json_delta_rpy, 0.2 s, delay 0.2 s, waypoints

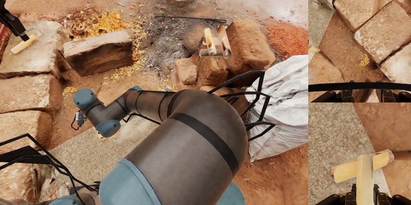R 358 199 64, 0 -1 -100, 100 3 0, 30. L 624 446 431, 0 0 -100, 61 79 0, 42. Camera 83 2 841, 45 -9 -89, -10 -99 5

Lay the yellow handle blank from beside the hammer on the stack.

{"right": {"position": {"x": 1.0, "y": -0.2, "z": 21.6}, "rotation": {"roll": 0.1, "pitch": -0.2, "yaw": 0.2}, "grip": 0.00}, "left": {"position": {"x": 0.0, "y": 0.1, "z": 0.0}, "rotation": {"roll": 0.1, "pitch": -0.2, "yaw": 0.0}}}
